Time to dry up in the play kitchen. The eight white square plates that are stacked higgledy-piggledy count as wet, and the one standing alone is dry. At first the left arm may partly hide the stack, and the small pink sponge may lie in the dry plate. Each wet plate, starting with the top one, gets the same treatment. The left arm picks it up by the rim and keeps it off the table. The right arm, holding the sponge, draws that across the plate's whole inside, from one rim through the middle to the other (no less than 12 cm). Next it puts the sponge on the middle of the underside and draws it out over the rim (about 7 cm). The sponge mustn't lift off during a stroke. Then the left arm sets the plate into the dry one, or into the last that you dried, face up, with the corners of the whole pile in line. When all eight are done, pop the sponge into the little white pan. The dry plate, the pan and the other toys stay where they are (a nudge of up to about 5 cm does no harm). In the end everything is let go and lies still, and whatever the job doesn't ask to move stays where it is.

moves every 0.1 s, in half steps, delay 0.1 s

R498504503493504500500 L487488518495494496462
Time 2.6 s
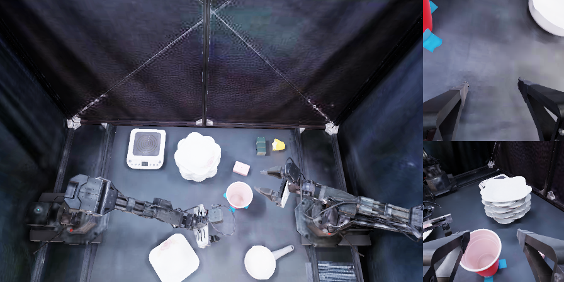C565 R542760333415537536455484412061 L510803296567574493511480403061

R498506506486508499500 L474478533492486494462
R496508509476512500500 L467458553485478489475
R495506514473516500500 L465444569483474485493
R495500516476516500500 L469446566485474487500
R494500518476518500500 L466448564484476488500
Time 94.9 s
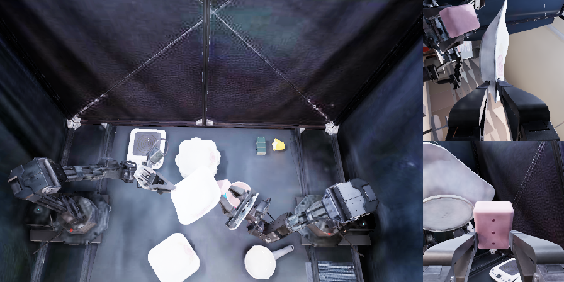C565 R505740319428462558444483419035 L472736318586466461467406509008

R466494455519492509490 L491500496489502492494
R470494463515492506490 L493502500489500495494
R472494467514492505490 L493504500491500496494
R472494470514494505490 L494504501491500496494
R477496474512496504490 L494506501492500497494
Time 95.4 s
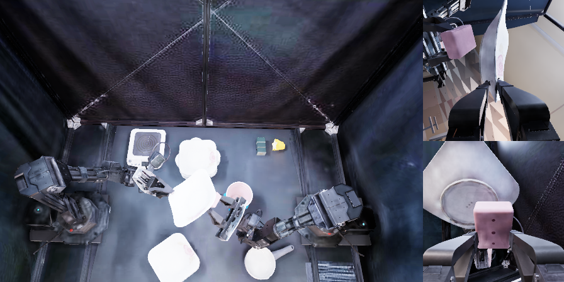C565 R496738310427451548450491414035 L471734315581457461460410517008

R482498480510496503490 L495506504494498498494
R486498482508496503490 L495508504
R489498482508496503490 L495508504496498499494
R491498486506498502490 L496508505
R489498487506498502490 L495508506496498499494
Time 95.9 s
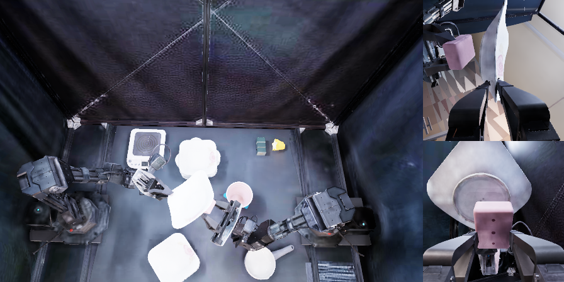C565 R492737306428446543452495412035 L471733314579453460457412520008

R491498486506496502490 L495508506496498499494
R494500491 L497508508
R498500496 L497508508
L497510510
L497510510
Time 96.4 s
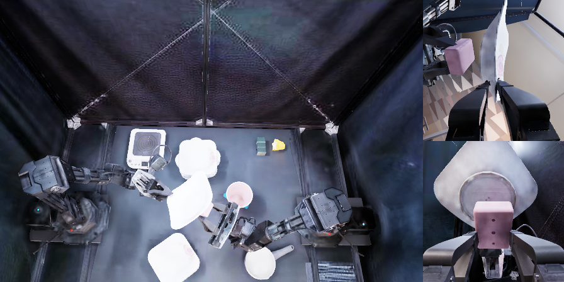C565 R490736304427444540453496412035 L470733313578451460456413522008

L497512510
L499510509
R503502502 L499508509
R503502500 L499506509
R502504501 L498504506
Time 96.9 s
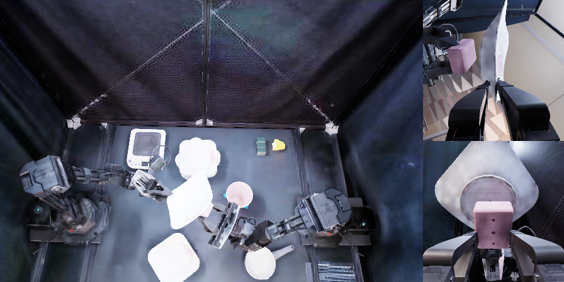C565 R490736303428444540454497411035 L470733313578451461457413522008

L500502507
R502504501
hold
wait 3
R487486501502492501490
R476470502503482502490
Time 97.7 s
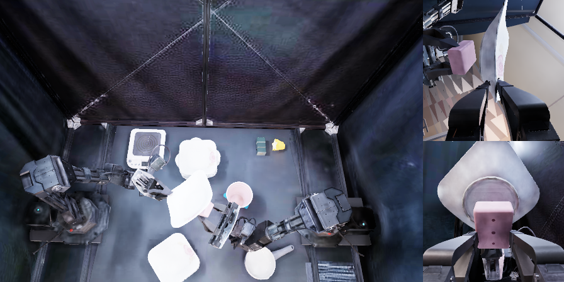C565 R490737303427444539454497411035 L470734314579452462457413522008

R470468508500486497490
R469464515496492495490
R481464509493496490490
R490464503492498487490
R503462500492500487490
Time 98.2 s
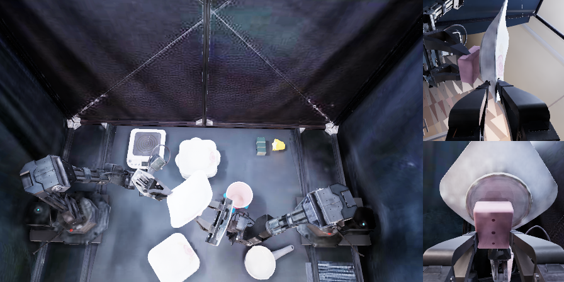C565 R485734304420450534461500408035 L470734314579452462457412522008

R511458495494500491490
R521454488494498488490
R527446483493496485490
R534436480490496480490
R535434479488496476490
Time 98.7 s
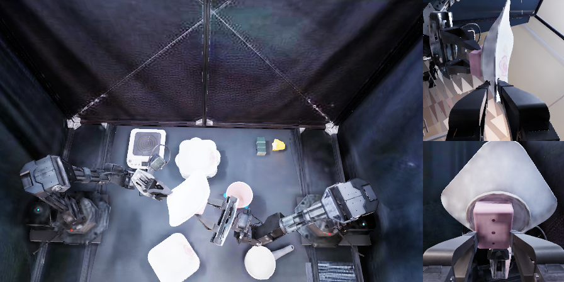C565 R488727303414463535461502408035 L470734314579451462457413522007

R533428482486496475490
R529424487484498474490
R518418496482500474490
R511414498480498476490
R503408502483498483490
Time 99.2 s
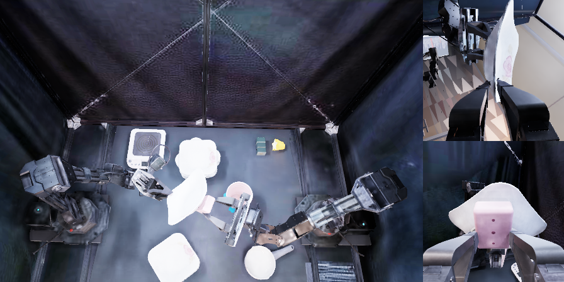C565 R494715301408487537462505408035 L470734314579452462457412522007

R501402506484500491490
R503398507487502498490
R504404505489502502490
R517430500478508499490 L494514478502498511495
R529454494469514495490 L483526458505496521495
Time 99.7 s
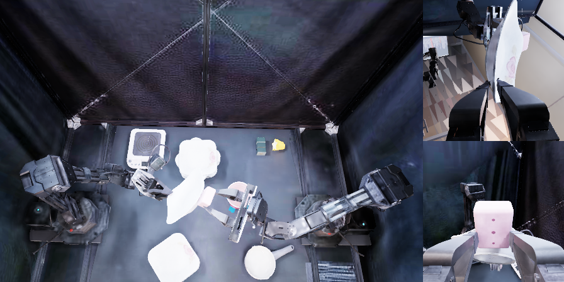C565 R495699302408499540460501408035 L470734314579452462457412522007

R533482492464510491490 L471538437509494529495
R529502491465504490490 L466542428511494533495
R521506495471502492490 L471534442510494524495
R517516497472498494490 L470538446510492524495
R514526501468496496490 L468542442510490530495
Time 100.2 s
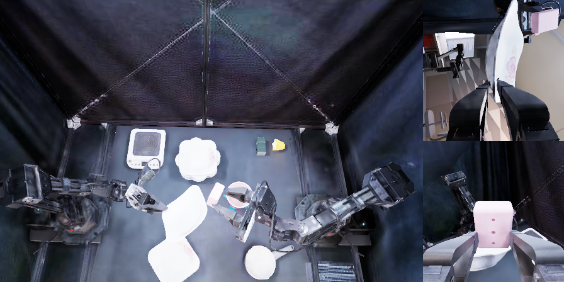C565 R501700302412517544453484413035 L465742303589473463476404514007

R512526501472496497490 L469536448508492526495
R513538509469500495490 L467542446509492529495
R515548511464500491490 L468548449509488531495
R510538510473502493490 L475540457507492525495
R510540510471504492490 L473548456506496529495
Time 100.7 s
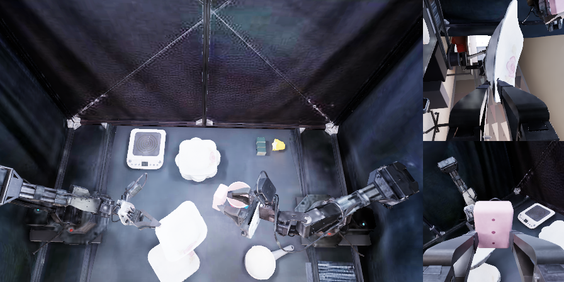C565 R505708302413532538453467418035 L459751291595495469496400503007

R513548509467506491490 L475558462507494535495
R510536510475504494490 L477548466504498528495
R509540511473508493490 L478554462503500530495
R512550511467510491490 L482556467506496532495
R509538509476508492490 L485542469504498525495
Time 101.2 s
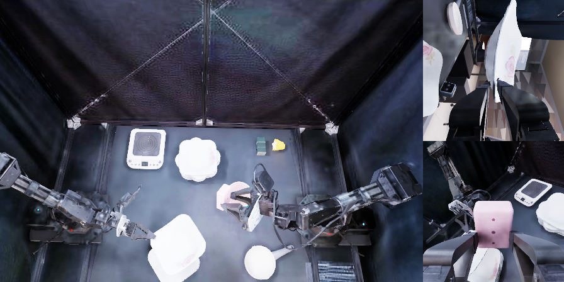C565 R508718304418546533446455429035 L455762285595518474517402497007

R509532511478508494490 L487536466502500524495
R509532509479508492490 L492534474505496524495
R507534510479510492490 L490536473505498524495
R504524508485508494490 L492526474503500517495
R504522505486508495490 L496518482503500512495
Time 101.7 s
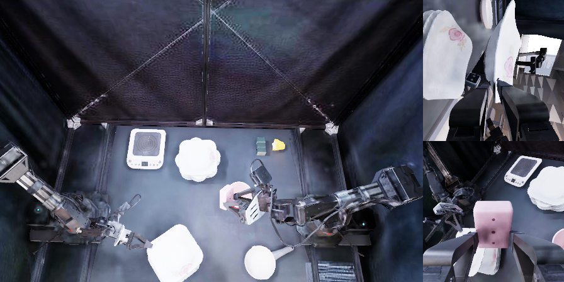C565 R511727307424557530438449441035 L451771279590536476536407494007

R504520505489508495490 L498512486504500508495
R501520506489506495490 L498510486505500506495
R500518507491506496490 L498508486504502505495
R498516506491506496490 L498508489505502504495
R496516505492504497490 L501506488505502504495
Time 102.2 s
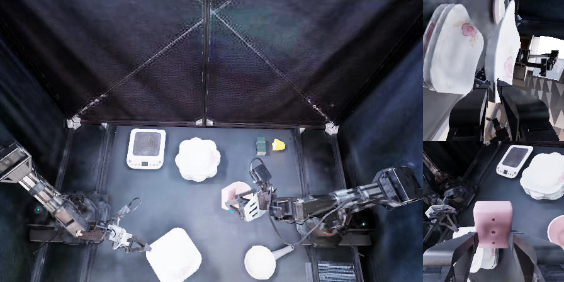C565 R513731307428563529433447448035 L450774278588543478542410493007

R499518504491504496490 L498508489506502505495
R496514505494504498490 L500504490
R495508504 L500500490
R492504501 L502498494
R492500501 L503498492
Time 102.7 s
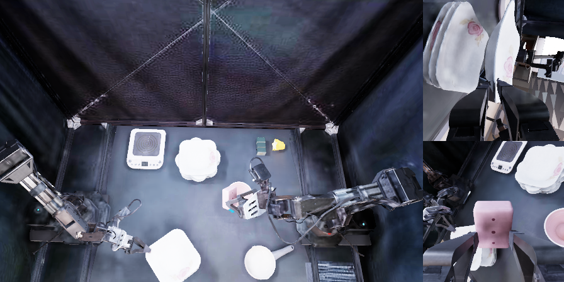C565 R514734308430566528430446452035 L449776277586546478545411492007

R493500503 L502498494
R493498500 L503496492
R494498501 L502498494
R494498501 L502496497
R496498502
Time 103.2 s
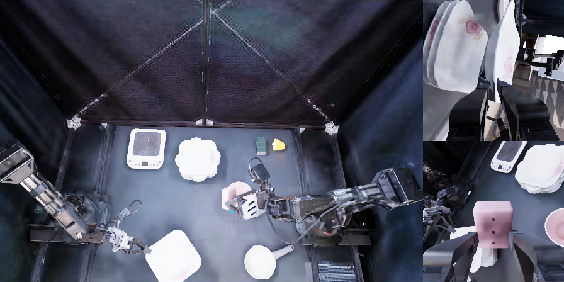C565 R513734308430566527430446453035 L449775276586545478545411491007

R497496500
R498494499
R500496500
hold
hold
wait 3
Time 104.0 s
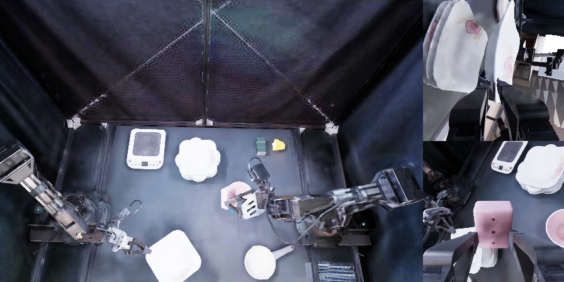C565 R513734308430566528430446453035 L449775276586545478544411490007

hold
L500518503503500500495
L500534503504498498495
L499554504508498496495
L494558505508500496495
L492552504508502496495
L493544507507502497495
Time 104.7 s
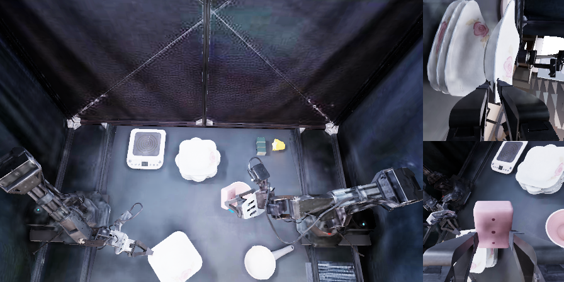C565 R513734308430566528430446453035 L450782275588543480542410490007

L493538507
L494532508
L493526510
L491524509
L492524511
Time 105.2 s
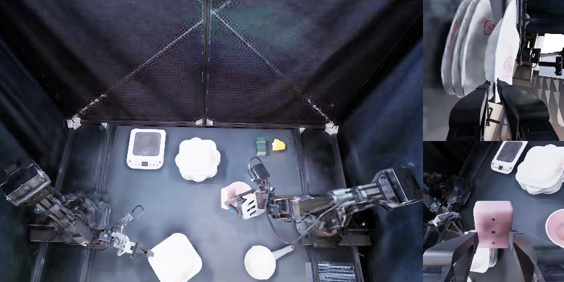C565 R513734308430566528430446453035 L450788275588542480541409487007

L492524511
L492520511
L493518513
L492514514
L493510513
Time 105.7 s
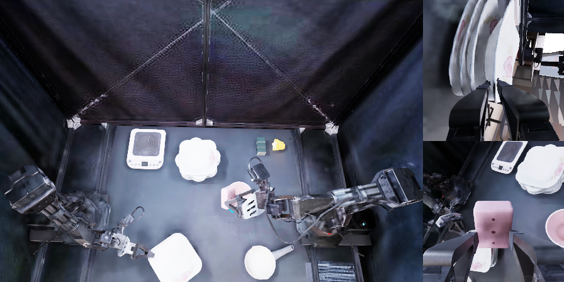C565 R513734308430566528430446453035 L450791274588542479540409487007

L492506514
L492506514
L492506514
L492506514
L495504511
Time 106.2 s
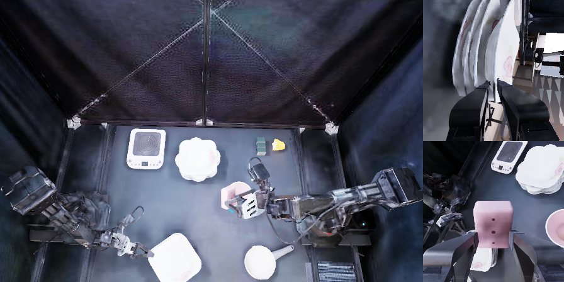C565 R513734308430566528430446453035 L450792275588543479541410486007

L499500509
L499500504
hold
hold
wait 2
R502510501495504496490 L500498500500500500514
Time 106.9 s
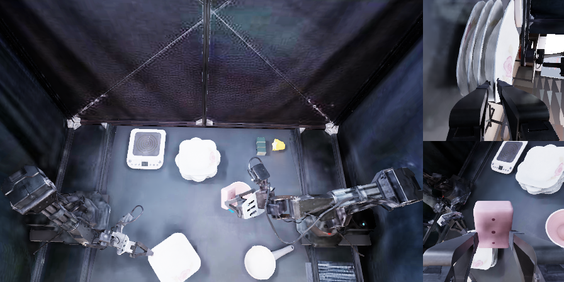C565 R513734308430566528430446453035 L449792276588543480541410487007

R506518505493506493490 L502496501500500500508
R509532509487510488490 L493498503500500500505
R511540513483514485490 L485502504
R512546514480516483490 L473502507
R515550513480518480490 L463502507
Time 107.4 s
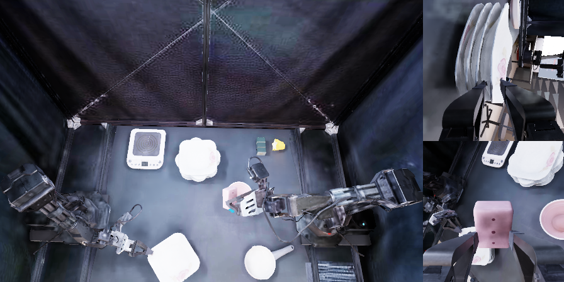C565 R514738309436572526425447461035 L448791277589542480541409489015

R516552512478520479490 L461492506
R516552512478520479490 L461484509504500501500
R516550512479520478490 L472476522500496503508
R516550512479520478490 L480472530498494503508
R515544511481518479490 L503482554495484504505
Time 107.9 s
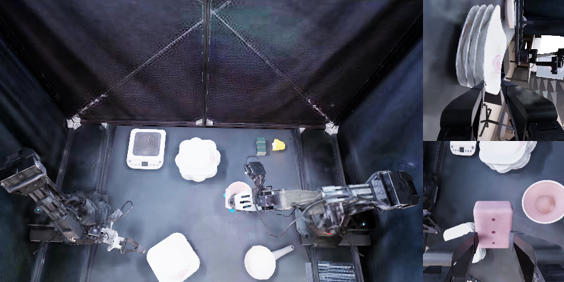C565 R518749311451585521413455480035 L442785280590540481539409489020

R513540509484516481490 L518492567490476503500
R510532507487512483490 L521502570495476504500
R510530507487512483490 L522504568496476502500
R510528507487514483490 L525504568496476502500
R510530510487514483490 L526506573498474503500
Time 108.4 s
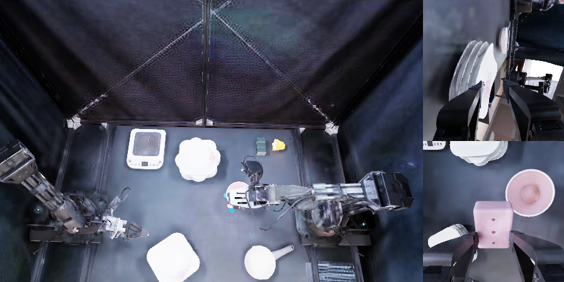C565 R520756313465592516406466493035 L445782294592539494539408502022

R511530508487514483490 L529504576499472502500
R510528507489512485490 L529504576500472503500
R511528505489512485490 L532504575500472503500
R509518504491510489490 L524502545500484503500
R508516506493508490490 L527502544499484502500
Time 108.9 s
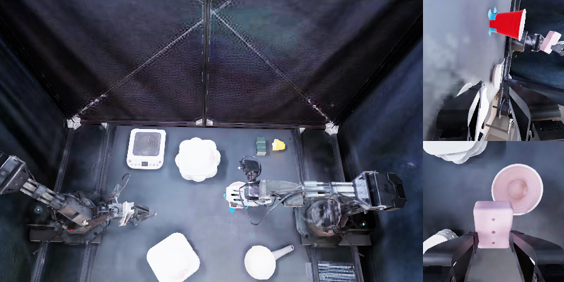C565 R522762314477597511403476503035 L451782311591539514537408513022

R508518506491510489490 L531500552499482502500
R508522506491510486490 L536502573500474503500
R506516505493508490490 L527500554500482503500
R506512502494508491490 L530500551499484502500
R506512502494506491490 L534498559497484500500
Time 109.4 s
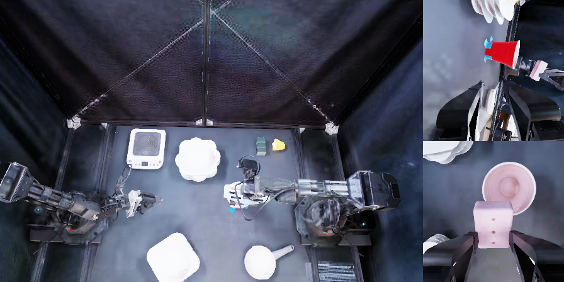C565 R523765315485599507402484508035 L456782324588539528535408519022

R506514502494506491490 L538500574500480500500
R505510504495506494490 L529502556500486500500
R503504502497504498490 L528500553500488500500
R503502502 L530498554500488500500
R503502502 L528500557500486500500
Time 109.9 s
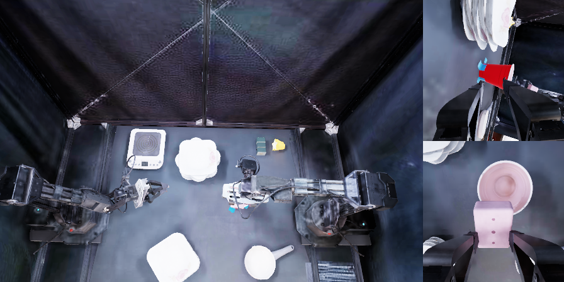C565 R524767315489599505401488511035 L461782336584539538531408524022

L526500549500488500500
R503502502 L521500535500494500500
L518498530498494499500
L516500526
L515500523500496500500
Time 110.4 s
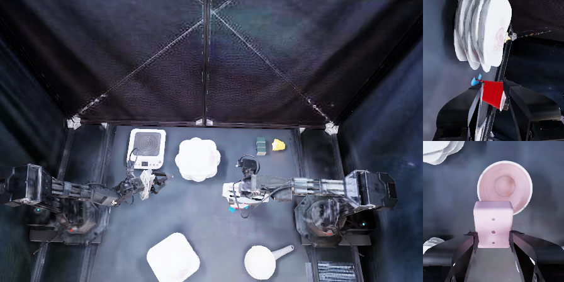C565 R524767315489599505401488512035 L464782345581538544529408527022

L512500521
L513500519500496500500
L513502519
L514500518
L511500515500498500500
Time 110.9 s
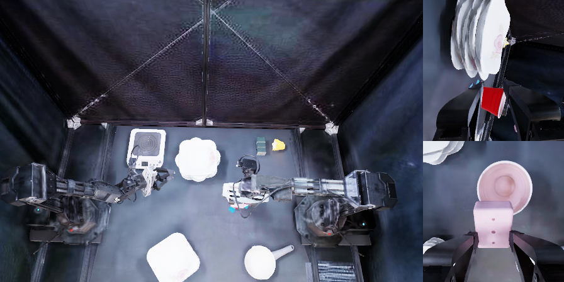C565 R524767315489599505401488512035 L466782349580538546528408527022

L507500510
L506500505
L508500503
L506502505
L508498503
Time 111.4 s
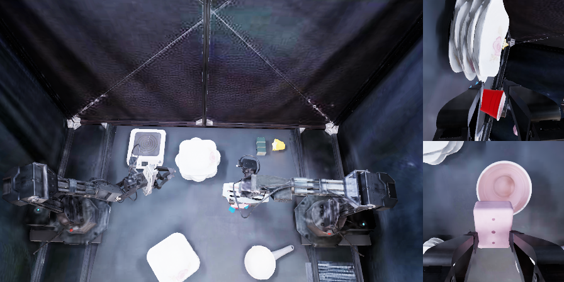C565 R524767315489599505401489512035 L466782350580538546527408527022

L505500504
hold
hold
hold
hold
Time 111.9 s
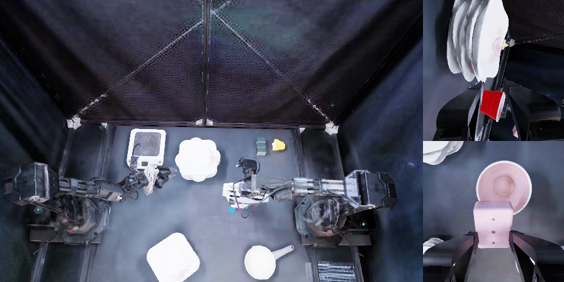C565 R524767315489599505401489512035 L467782351580538546527408528022

L505510504
L508524506500502497500
L516532512501504496500
L521534512501506496500
L517524507
L519516509
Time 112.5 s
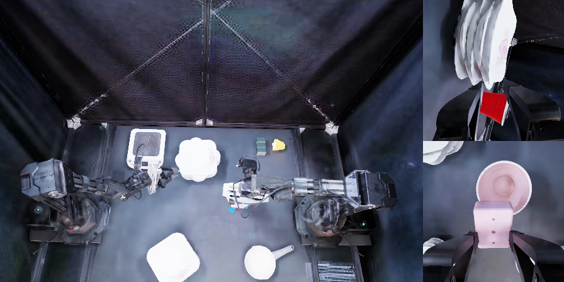C565 R524767315489599505401489512035 L470788352582537545527408528022

L521510508
L517504507
L513504507
L511502508
L513502509
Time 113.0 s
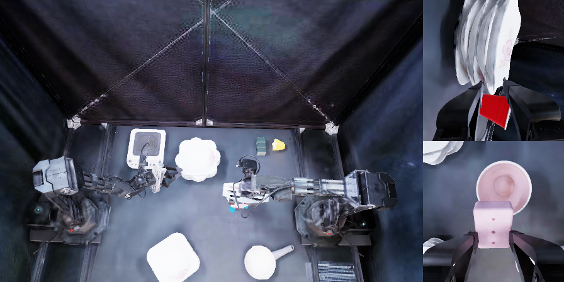C565 R524767315489599505401489512035 L473790354582537544527408527022

L514502508
L513502507
L508498503
L503498502
L502498501501500498493
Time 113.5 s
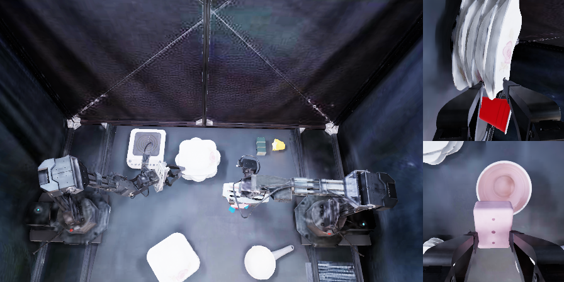C565 R524767315489599505401489512035 L476791355582537544527408527022

L499502502501500498493
L497502500500500500481
L499500502498500499484
L498498499500500497494
L499496502500500497494
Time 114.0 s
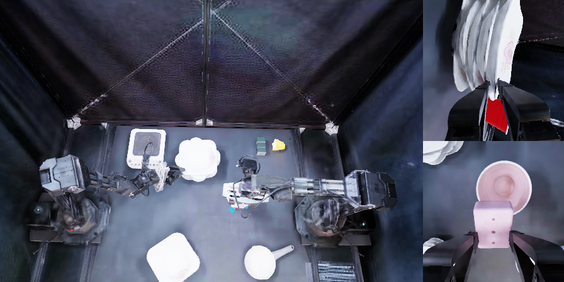C565 R524767315489599505401489512035 L476792355582537543527408527008

L497496500501498498494
L497498500
hold
hold
L500498497
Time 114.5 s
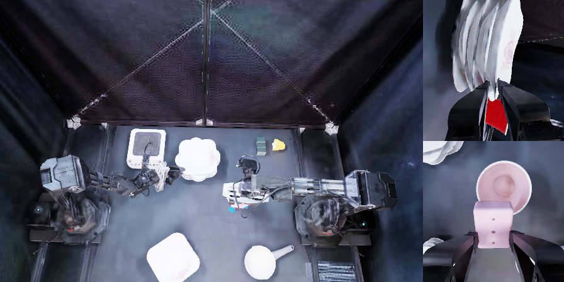C565 R524767315489599505401489512035 L476792356582536544526407527008

hold
hold
hold
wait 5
L500486497
L501470498
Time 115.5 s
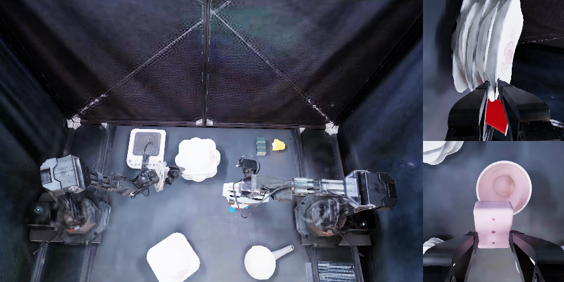C565 R524767315489599505401489512035 L476791356582536545526407527008

L502446497499506502494
L509424494499510502494
L510440497500508500494
L512442501505514504494
L514440498511524508494
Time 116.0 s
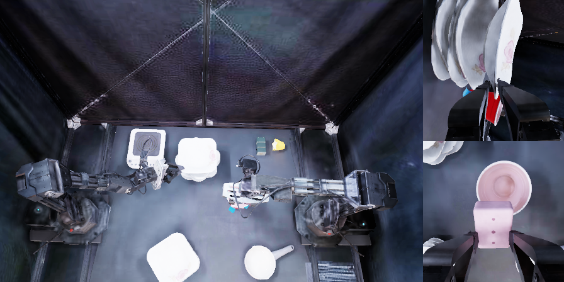C565 R524767315489599505401489512035 L475782354583539540530409527008

L514436501519532511494
L513442502526534512494
R493486517502494497490 L512448504532534511494
R487476535505490494490 L513450502536534509494
R478462558507486490490 L513452502535530506494
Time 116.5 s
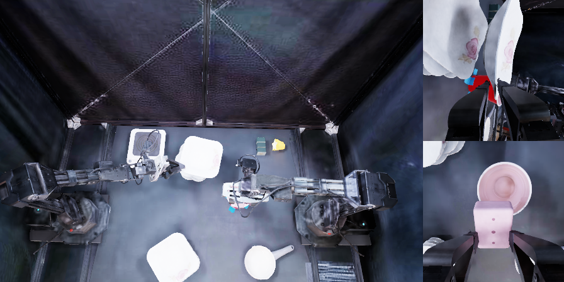C565 R524766316490599505401489510035 L477773352587542525542409507008

R475456568507482487490 L515456503531526505494
R475456568505482489490 L513460507528522506494
R471458568507482490490 L511458508529522504494
R469464564507484490490 L513456507528524503494
R470470555506486492490 L511456508524520500494
